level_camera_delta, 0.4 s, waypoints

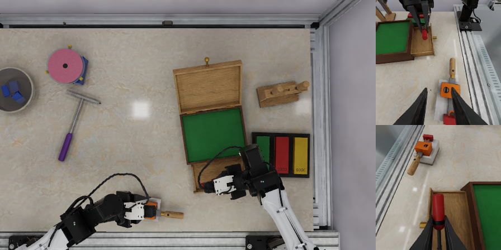R 99 1147 -135, -68 71 -15, -18 4 98, 20. L -117 1102 -197, 76 65 2, 4 -1 -100, 42. Camera 1230, 1 100 5, 100 -1 0

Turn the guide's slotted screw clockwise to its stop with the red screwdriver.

R479463492498496526480 L557458519504486487499
